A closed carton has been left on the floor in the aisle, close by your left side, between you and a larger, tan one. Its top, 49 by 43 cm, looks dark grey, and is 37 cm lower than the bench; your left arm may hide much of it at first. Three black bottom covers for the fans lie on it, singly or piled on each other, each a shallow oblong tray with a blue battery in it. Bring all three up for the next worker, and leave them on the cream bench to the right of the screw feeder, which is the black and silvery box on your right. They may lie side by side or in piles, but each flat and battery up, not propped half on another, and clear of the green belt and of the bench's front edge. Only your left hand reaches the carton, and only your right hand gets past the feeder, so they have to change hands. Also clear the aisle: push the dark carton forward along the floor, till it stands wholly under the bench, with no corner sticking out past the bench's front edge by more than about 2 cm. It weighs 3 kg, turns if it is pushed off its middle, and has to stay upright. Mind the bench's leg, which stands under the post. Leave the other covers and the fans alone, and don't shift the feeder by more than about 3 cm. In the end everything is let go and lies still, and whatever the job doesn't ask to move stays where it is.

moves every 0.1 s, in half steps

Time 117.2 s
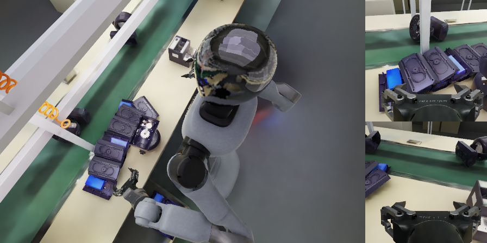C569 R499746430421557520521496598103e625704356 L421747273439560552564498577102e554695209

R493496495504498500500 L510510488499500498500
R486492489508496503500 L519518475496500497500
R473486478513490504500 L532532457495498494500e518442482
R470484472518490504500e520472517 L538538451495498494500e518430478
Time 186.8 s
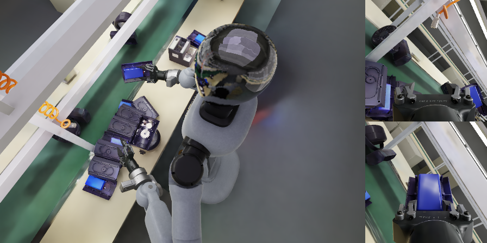C569 R437720410406519527501419558055e592733373 L422725309443522579539422549070e505661181

R530508541491508500490 L514522457490502507500e557494502
R538508548487508502490e530484501 L518528446487502509500e572494506
R545508562487510500490e535480502 L519536436485500510500
R532508540493506499490 L512524458490500507500
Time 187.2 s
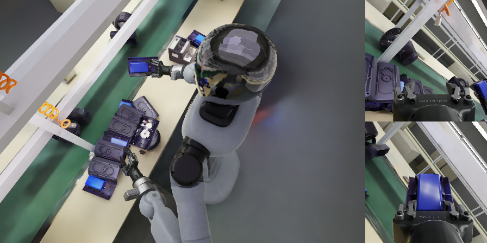C569 R444721419407520531505424565055e596731372 L426731299443525578544429555070e517659182

R532506540493506499490 L512526458489500505500e552500510
R538508548487508500490 L518532451486500507500e568502515
R545508562487512502490 L517540440485498505500
R530508541491508500490e520486503 L514526461490500503500
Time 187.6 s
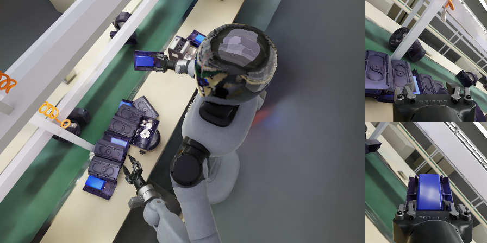C569 R451722429409522535510429570055e599729370 L430737289442530576547437561070e527658184

R532512542492506497490e521486510 L513530460488498504500e548506516
R539510550491508500490 L519536452487498505500e562510520
R545512562488512499490 L518544444486496503500
R532512540491506500490e513490503 L512530462489498501500
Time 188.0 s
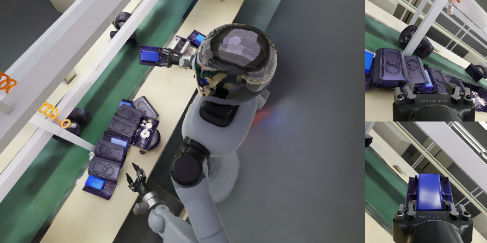C569 R458723439411524538514434574055e602728370 L433744280440535572548444567070e536658187

R532510542491508500490e516488505 L517532462489498501500e540508518
R540514552488508499490 L519538454486500503500e552514523
R545512562488510499490 L519546445486498503500
R532510542493508499490 L511530463490498503500
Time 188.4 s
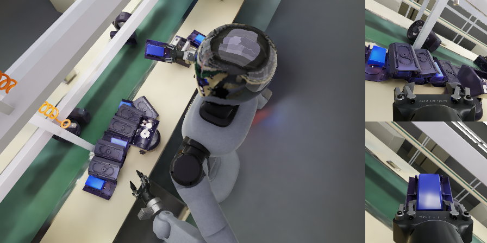C569 R465724448413526542519440578055e604726371 L437752271439540568549451572070e543658190

R532510540493508499490 L517532462491498500500
R539512550488508499490 L522540455487498500500e539512523
R548514563488512499490 L526552444484498499500e545516527
R533510544493508499490 L511530465491498500500
